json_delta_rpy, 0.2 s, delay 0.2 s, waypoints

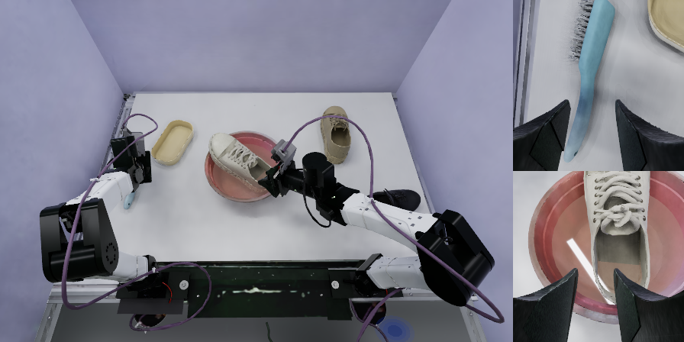R 279 -16 145, 52 79 -31, 82 -57 -9, 35. L 337 412 57, 60 35 -72, 22 -94 -27, 46. Camera -111 12 849, 50 0 -86, 0 -100 0

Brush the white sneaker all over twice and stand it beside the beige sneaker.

{"right": {"position": {"x": 0.3, "y": 0.2, "z": 0.7}, "rotation": {"roll": 0.2, "pitch": -0.2, "yaw": 0.0}, "grip": 0.40}, "left": {"position": {"x": -5.0, "y": -5.0, "z": 30.0}, "rotation": {"roll": -15.8, "pitch": -19.6, "yaw": -1.8}, "grip": 0.54}}
